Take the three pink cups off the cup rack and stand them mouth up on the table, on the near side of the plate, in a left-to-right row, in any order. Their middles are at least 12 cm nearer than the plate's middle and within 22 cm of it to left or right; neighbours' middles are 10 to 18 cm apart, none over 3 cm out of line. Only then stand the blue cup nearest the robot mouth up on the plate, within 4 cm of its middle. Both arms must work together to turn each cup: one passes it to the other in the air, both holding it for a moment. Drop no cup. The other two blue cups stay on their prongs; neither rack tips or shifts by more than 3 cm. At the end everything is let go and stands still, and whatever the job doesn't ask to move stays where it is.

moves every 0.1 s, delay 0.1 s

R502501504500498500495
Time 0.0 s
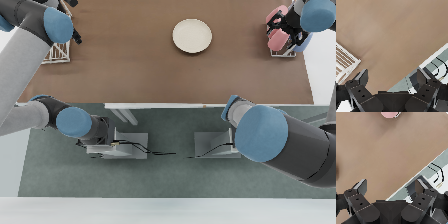C576 R609669368500600496573497432085 L401665369500600502575501434085

R503503507500496499495
R512509525500486498495
R520515542499477497490
R530522563499466496500
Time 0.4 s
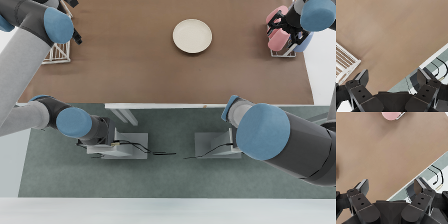C576 R610670371500600496576497435080 L401665369500600502575501434085

R537527579498458495500
R541531589498452494500
R544534596498449493505
R545536599498447493505
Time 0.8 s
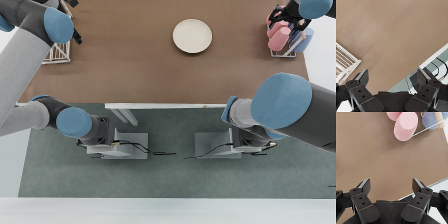C576 R618676388506600496592493462075 L401665369500600502575501434085

R546537600498446493505
R546537601498446493505
R546537601498446493500
R544535596498448493500
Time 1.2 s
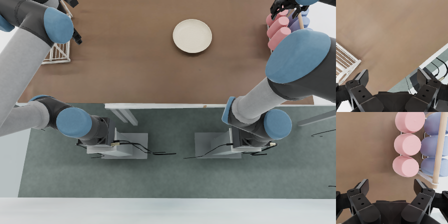C576 R629684412513599499599487505080 L401665369500600502575501434085

R542534591498451493500
R534528575498460494500
R527523560499467495500
R518516541499478497500
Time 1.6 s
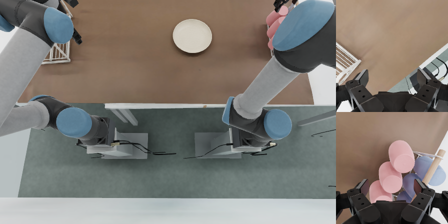C576 R639691434518598504588482544080 L401665369500600502575501434085

R511511525499486498500
R506507514499492499500
R503505507499496500500
R501503503
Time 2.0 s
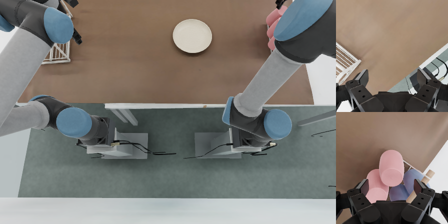C576 R642694442519598506581481556080 L401665369500600502575501434085

R500502501
R500502500
R500502500
R500502500
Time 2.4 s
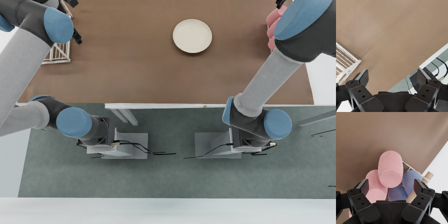C576 R642694442519598506580481557080 L401665369500600502575501434085

hold
hold
hold
hold
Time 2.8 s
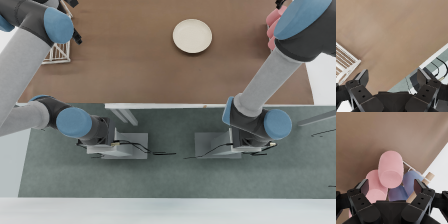C576 R642695442518598506580482557080 L401665369500600502575501434085

hold
R501502499
R501505498501501500500
R504516498
R505528498
R507538499
R508545500
R507541501
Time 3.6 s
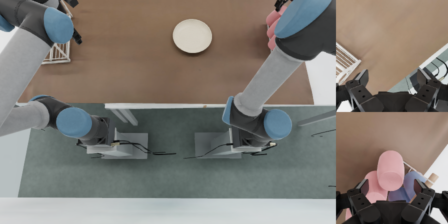C576 R644700442519598507580481557080 L401665369500600502575501434085

R506536501
R504525500
R502517500
R501511499500500501460
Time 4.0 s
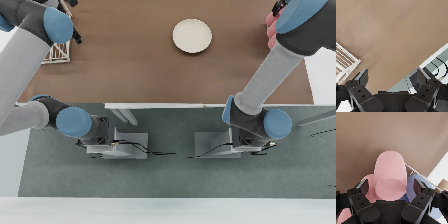C576 R645708443519598507580481556080 L401665369500600502575501434085

R500507499500500501460
R500505499500500501460
R500503499500500500460
R500502499500500500460
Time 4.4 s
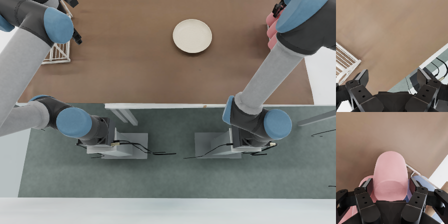C576 R645710443518598507581481556062 L401665369500600502575501434085

R499500498500500500460
R499500498500500500460
R499500498500500500460
R499500498
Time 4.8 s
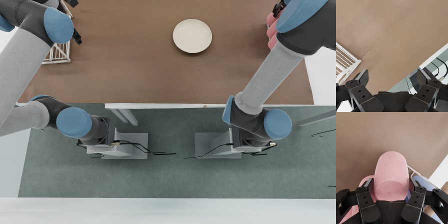C576 R645710442518598507580481556061 L401665369500600502575501434085

R499499498
R499499498
R499499498
R499499498
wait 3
R500495499 L504500501501500499460
R500490500 L509501502502501497460
R500470500 L529503506507502491460
R500450501 L549505510512503485490
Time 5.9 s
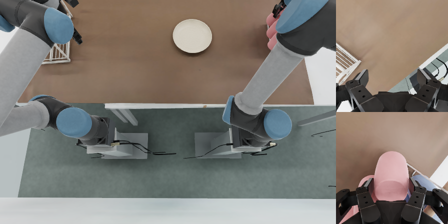C576 R645709442518598506581482556061 L402666370501600503575501433081

R500429501 L573507515517504478460
R500414501 L591508519521506473466
R496416500499500501490 L604508521524507469480
R491422498498499503490 L611508522526507467484
